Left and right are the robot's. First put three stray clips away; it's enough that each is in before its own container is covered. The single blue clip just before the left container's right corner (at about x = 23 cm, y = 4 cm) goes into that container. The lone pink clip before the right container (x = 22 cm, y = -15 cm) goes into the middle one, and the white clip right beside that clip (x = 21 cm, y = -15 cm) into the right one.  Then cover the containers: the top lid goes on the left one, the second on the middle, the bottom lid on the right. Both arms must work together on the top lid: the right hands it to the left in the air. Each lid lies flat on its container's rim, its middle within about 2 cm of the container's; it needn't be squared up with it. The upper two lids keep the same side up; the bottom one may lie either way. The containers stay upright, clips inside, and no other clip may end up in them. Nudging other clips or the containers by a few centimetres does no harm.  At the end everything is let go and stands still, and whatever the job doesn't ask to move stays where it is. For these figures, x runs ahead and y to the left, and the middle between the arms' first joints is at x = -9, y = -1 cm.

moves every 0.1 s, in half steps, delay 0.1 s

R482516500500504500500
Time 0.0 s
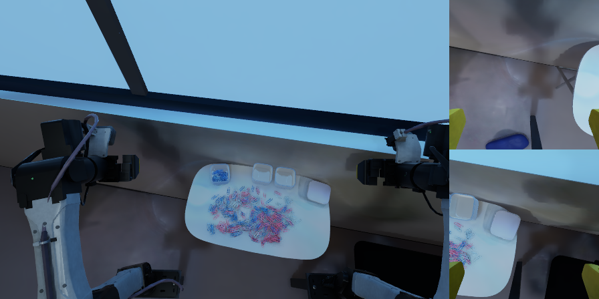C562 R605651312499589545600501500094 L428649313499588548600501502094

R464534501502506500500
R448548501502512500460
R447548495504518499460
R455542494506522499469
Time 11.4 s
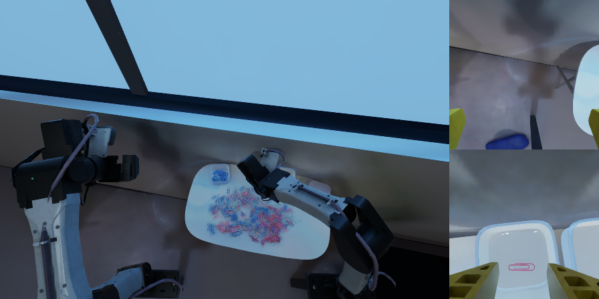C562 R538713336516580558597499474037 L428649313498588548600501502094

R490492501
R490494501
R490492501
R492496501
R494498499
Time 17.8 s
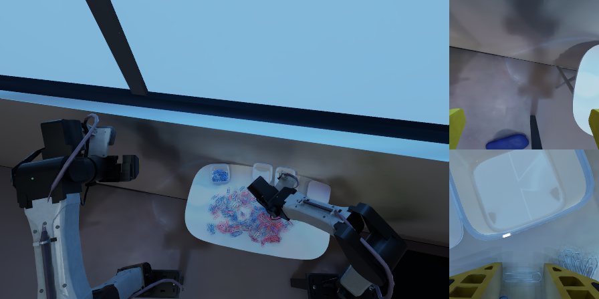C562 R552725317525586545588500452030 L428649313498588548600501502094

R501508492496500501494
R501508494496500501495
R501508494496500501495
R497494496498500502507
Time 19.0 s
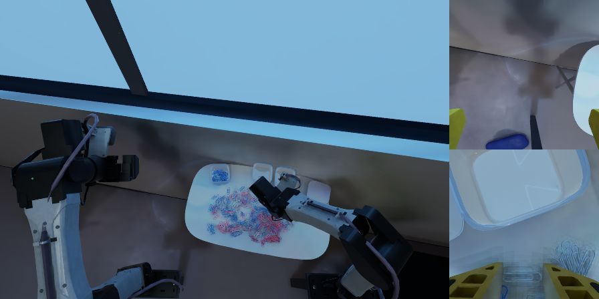C562 R552724315521588543588502452030 L428649313498588548600501502094

R491464519513502504500
R491464519513502504500
R492470517510500503500
R494480515508500501500
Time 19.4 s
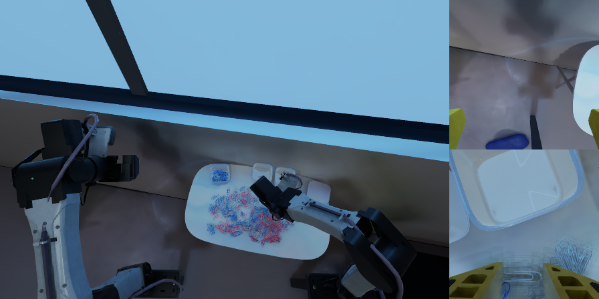C562 R551721316520587546587505452030 L428649313498588548600501502094

R495488511
R497494504
R496496503
hold
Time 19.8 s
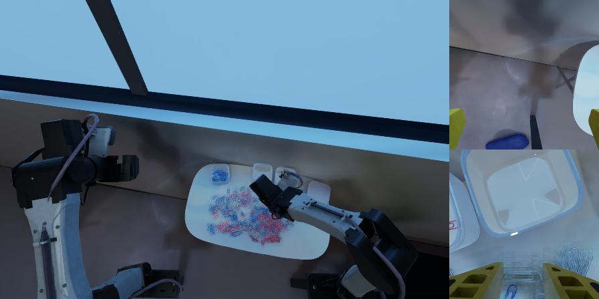C562 R551720317520586547587506451030 L428649313498588548600501502094

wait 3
R503478504502494498500
R505456509503488496500
R516442532507476491500
R529442553510468487500
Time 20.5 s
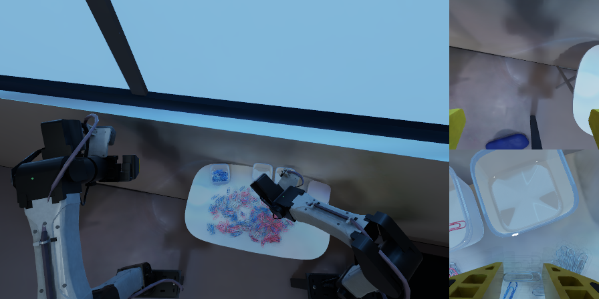C562 R551714319518585550589507456030 L428649313498588548600501502094

R543472565510466483500
R543496563506468481500
R535516538499472480500
R527540519492478483500
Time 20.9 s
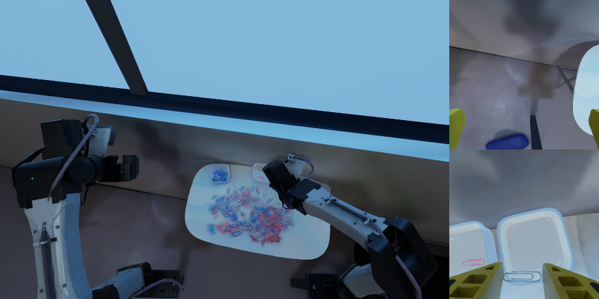C562 R557707331516578560594506467030 L428649313498588548600501502094

R517556508490484487500
R516564498487488490500
R515568490483492492500
R512562486485494494500
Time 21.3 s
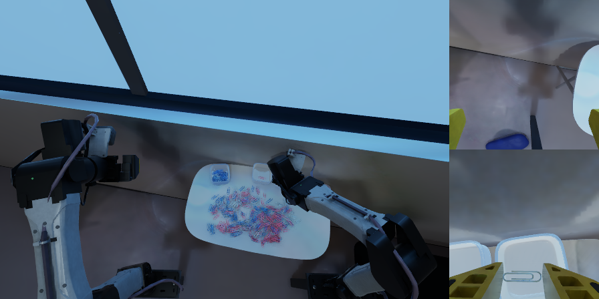C562 R558709335515577562596503472030 L428649313498588548600501502094

R510554487487496496500
R510554485485496496500
R510550483485496496514
R510548483485498496507
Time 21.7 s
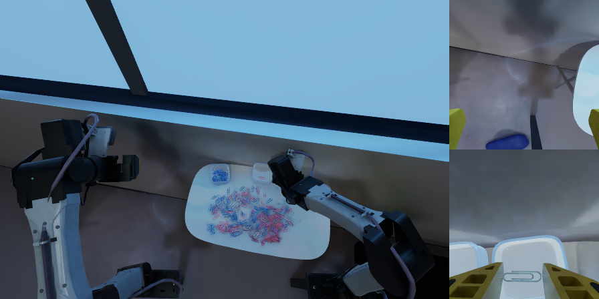C562 R558710335515577562596503473036 L428649313498588548600501502094

R506544481487496496500
R503540479488496498500
R501522478490496497500
R495504478492496499500
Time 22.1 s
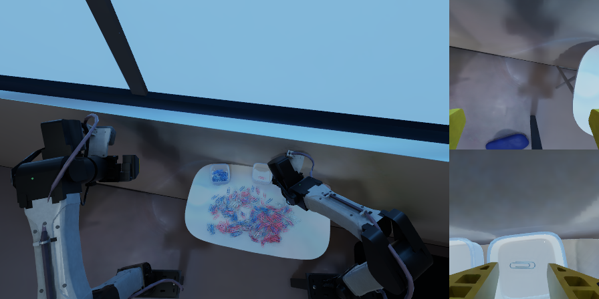C562 R558711334515578561596502473037 L428649313498588548600501502094

R495504480492496499500
R494498489
R491496493
R491496495
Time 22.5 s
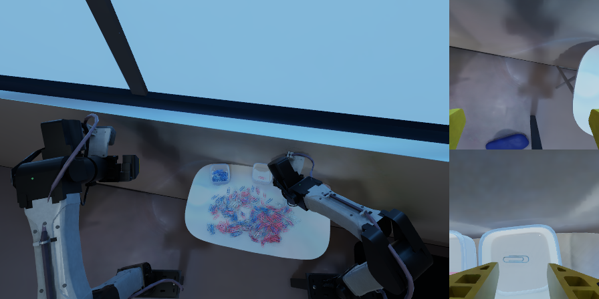C562 R559713333517580558596499473037 L428649313498588548600501502094

R491494495
R491496495
R491496495
R494496497
R496498497
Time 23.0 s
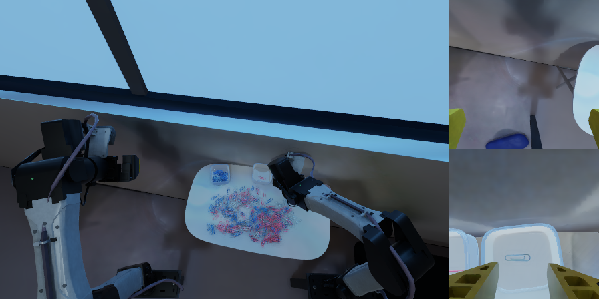C562 R559712332515580558597500474037 L428649313498588548600501502094

hold
hold
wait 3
R500480486
R500458474498502500500
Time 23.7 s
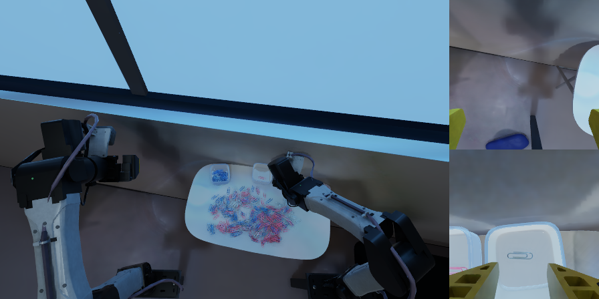C562 R559712331515581557597499475037 L428649313498588548600501502094

R524454467499516508500
R544460470500532518500
R542478482500532518500
R553498475494536519500
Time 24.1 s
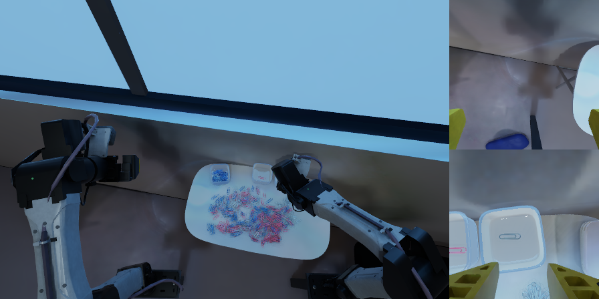C562 R562703325515582555595504468037 L428649313498588548600501502094

R564514465489540520500
R566518463487546522540
R557512472489548524540
R546516480489548526536 L520516501500502500500
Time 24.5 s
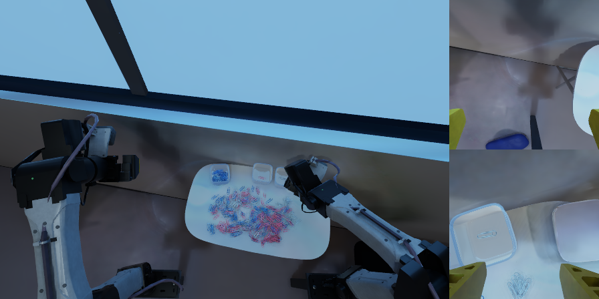C562 R571703320518586547586510450077 L428649313498588548600501502094

R544518482487548526517 L541532503498504500500
R537516487487544524508 L558548498496504501460
R529512492489542524500 L564548495498500500460
R520508499495536521500 L558542494500496500460
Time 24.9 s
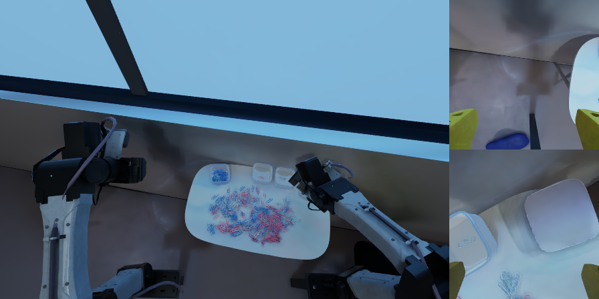C562 R577706316517591536572513432093 L437656314502589546600500495055

R517504506494536519500 L554544495500494500465
R517502508494536519500 L554548495500494500476
R518502512494534519500 L554548495500494500493
R518508512494534517500 L556548494500494500500
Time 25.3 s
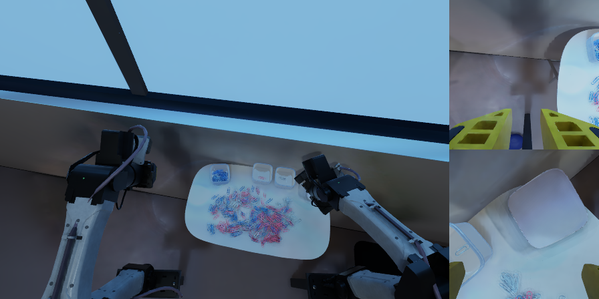C562 R579705316515594532559517421093 L448665314503590544600501492020

R517512510490534517500 L556548496500494500500
R517514510490534517500 L554546497500494500500
R517512510490534517500 L554548497498494500500
R515512510490534517500 L556552498498494500500
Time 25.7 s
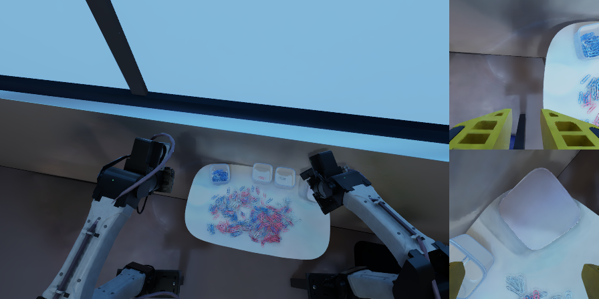C562 R582706316511596526545518413093 L458673314504590544599501490020

R516512512490534517500 L557558500496494501500
R516512512490534517500 L557562500494494501500
R516512512490534517500 L557562500494494501500
R514512512490534517500 L557560500496496503500
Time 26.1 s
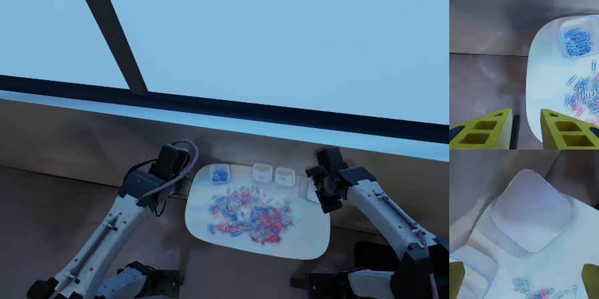C562 R584706316507598520530517406093 L469681314505590542599500487020

R513514510490534517500 L556560498496496503500
R515514510490534517500 L558562498496496503500
R515514510490534517500 L556560498496496503500
R516514512488534518500 L556562498494496503500
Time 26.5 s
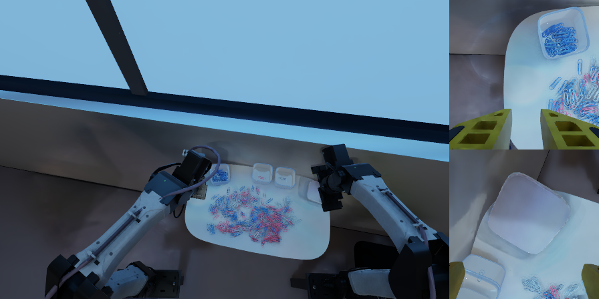C562 R586707317502599516514516402093 L481690315506591541599500485020

R516514512488534518500 L557562500494496503500
R515516510488534518500 L557562500496496503500
R515516510490534517500 L556560498496496503500
R515518510491534519500 L558560498498498502500
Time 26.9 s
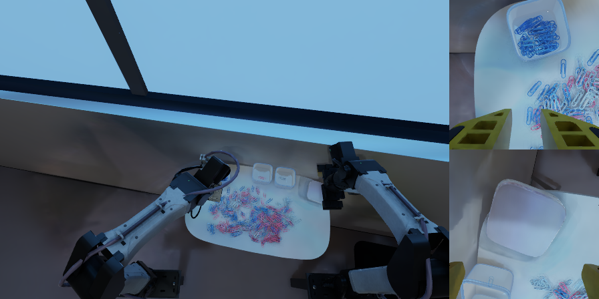C562 R588708317496599512498512401093 L491700315507592538599500483020

R515518510489534520500 L557558500498498502500
R513520510488534518500 L547560508
R512520511490530515500 L538554513500496502500
R511518509490528515500 L530548516
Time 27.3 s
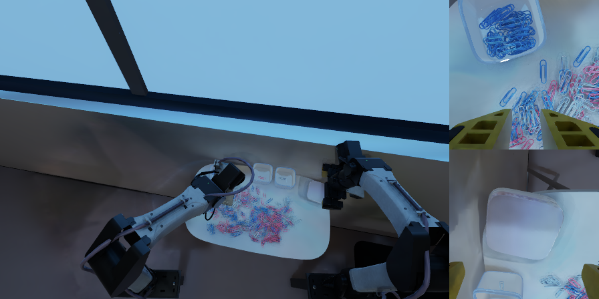C562 R590710318490599509483507402093 L499711315506593536598500481020

R511518509492524513500 L526538513
R512520511493520511500 L518528516
R509522509493516509500 L510522517
R509524507493514507500 L506518517
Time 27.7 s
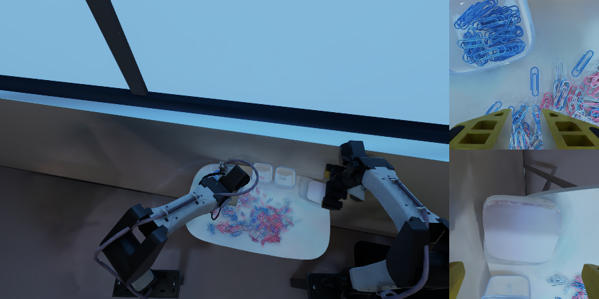C562 R591711318487599508474504403093 L502716317506593536598500482020

R509524507495512507500 L502518516
R509526507495512507500 L500518514
R511528507495512505500 L498518514
R513532506493514505500 L496520515500496502500
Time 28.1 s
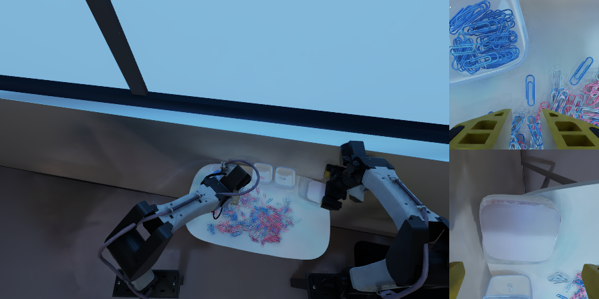C562 R590711318485599507472503404093 L503719318507593536598500482020

R515534508493512505500 L494518513
R515534508495512505500 L494514513
R517534508494510503500 L497506510
R517534506494510503500 L497504510
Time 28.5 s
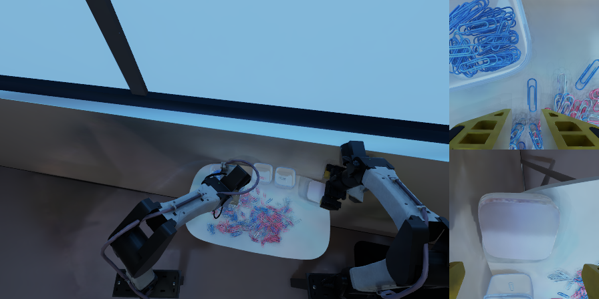C562 R590711318484598508471503404093 L503721318506593535598501482020

R517534506492510503500 L497504510
R517534506492510503500 L499504510
R517532504492508503500 L497502508
R500500500500500500500 L500500500500500500500
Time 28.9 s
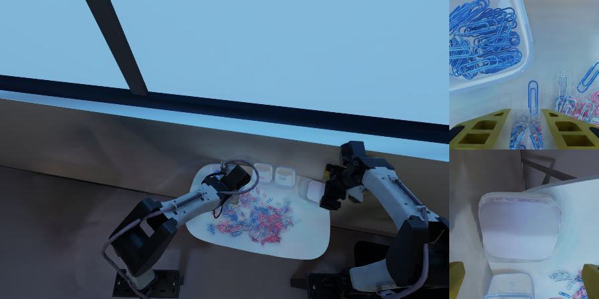C562 R590711318484598508470503404093 L503722319505593535598501483020

R500500500 L500500500
R498490500
R498490500
R498492502
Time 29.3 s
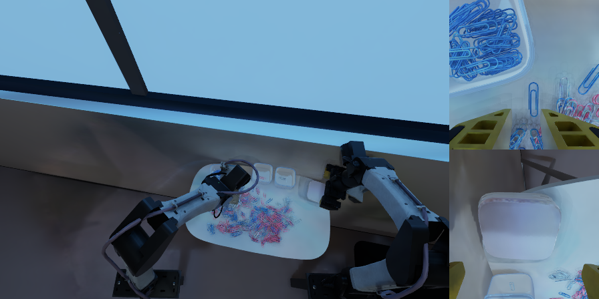C562 R590711318484598508470503405093 L503721319506593536598501483020

R498492502
R498494502506502497500
R496496503510504497500
R500504500510506497500
R503504494506504497500
R506506487503504496500
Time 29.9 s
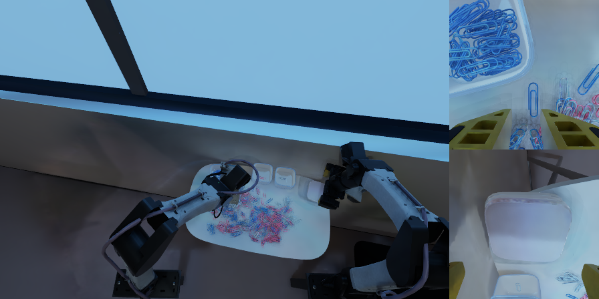C562 R590713319484598512468507406093 L503721319506593536598500483020

R511504488
R509498489
R507498491
R505502491
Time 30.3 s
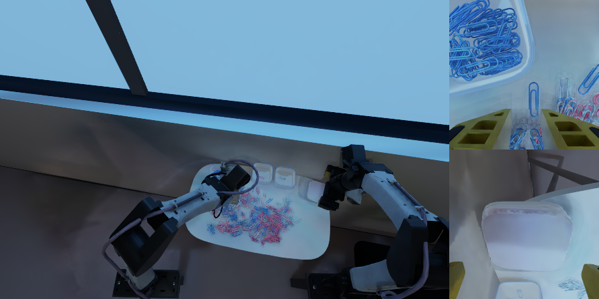C562 R591715319484598514466508406093 L503722319506593535598501483020

R505502489
R504500487
R502498488
R500496488
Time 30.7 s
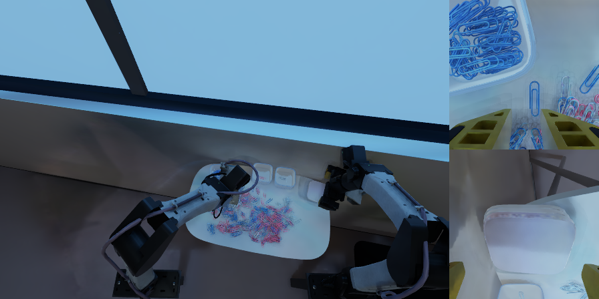C562 R592715319484598514465508407093 L503722319505593535598501483020

R500496488
R501494492
R499492494
R497494496
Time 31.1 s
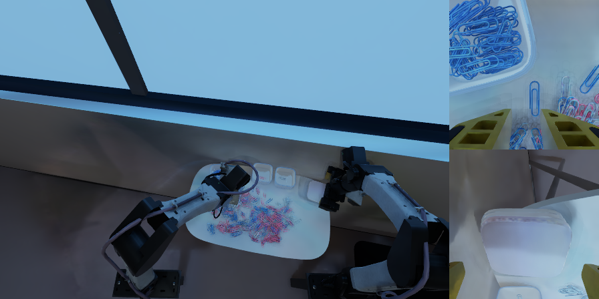C562 R592715319486598514465509407093 L502722319505593535598501483020

R497498496
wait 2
L510500501500502500500
L518504502502504502500
R499510496 L513508510
R501520494500496500500 L509514521502500502500
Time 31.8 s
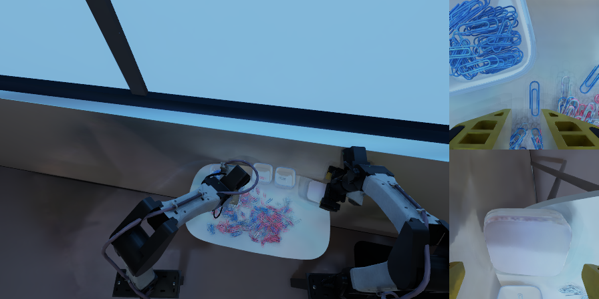C562 R592715318486598514466509406093 L503722319506593536598500483020

R503526492 L507518519
R504524499 L508520515
R506522501502498500500 L508514515
R506522501 L506510513
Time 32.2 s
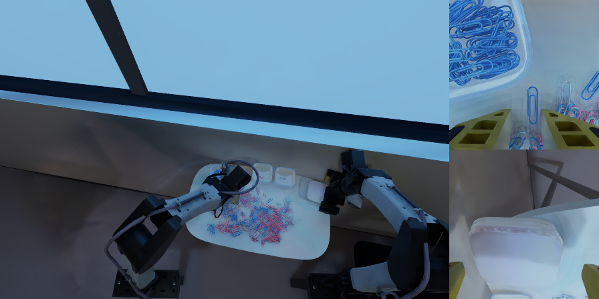C562 R592719316486598514468509406093 L503724320506593536598501482020

R504522503 L506512511
R504520503 L504512512
R504520503 L503512510
R504522501 L503512510
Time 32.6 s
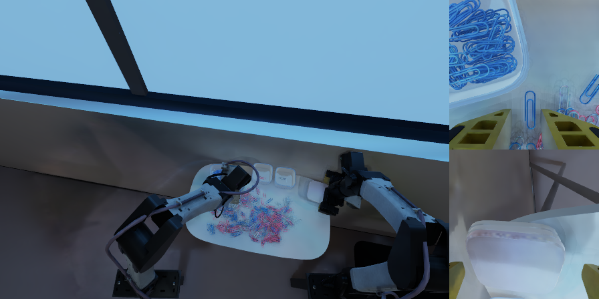C562 R592720316486598515469510405093 L504724320506593536598500482020

R504522501 L503512510
R504522501 L501512510
R504518501 L501510508
R504516501 L501510508
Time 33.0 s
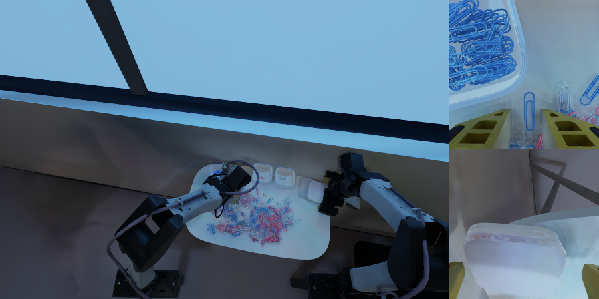C562 R592721316486598515469511405093 L504725320506593536598500482020

R504516501 L501510508
R504516501 L501510508
R504514501 L501508508
R504506501 L501506506
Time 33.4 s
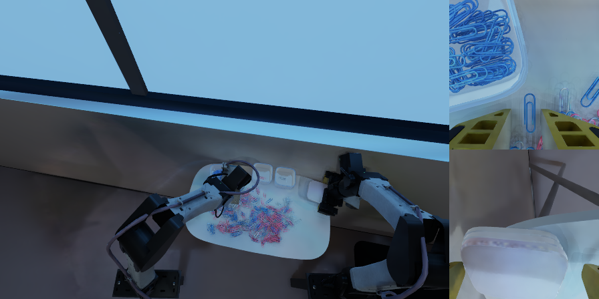C562 R592722317486598515469510405093 L504725321506593537598501482020

R502504500 L501506504
L498508502
L498508500
L498506498
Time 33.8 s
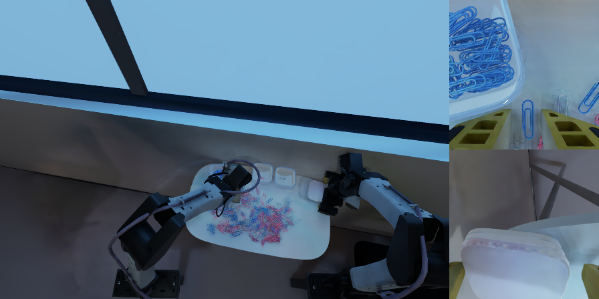C562 R593722317486598515469510406093 L504725322506593537598501482020

L497506496
L497506496
L496506497
L496506497
L497506496
R500502500498500500495 L497506496498500500495
R500502500498500500495 L497506496498500500495
